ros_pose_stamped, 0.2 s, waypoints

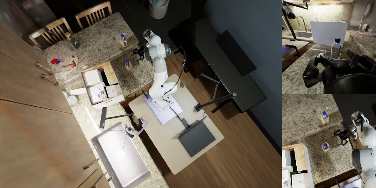R 500 -7 152, -17 97 -19, 98 18 2, 88. Camera -165 346 1631, 19 -13 -97, -55 -83 0
pose: {position: {x: 0.4999, y: -0.0069, z: 0.1523}, orientation: {x: -0.489, y: -0.597, z: -0.415, w: 0.482}}
gripper: {position: 0.0876}

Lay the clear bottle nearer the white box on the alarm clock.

pose: {position: {x: 0.5114, y: -0.0107, z: 0.1264}, orientation: {x: -0.489, y: -0.568, z: -0.436, w: 0.498}}
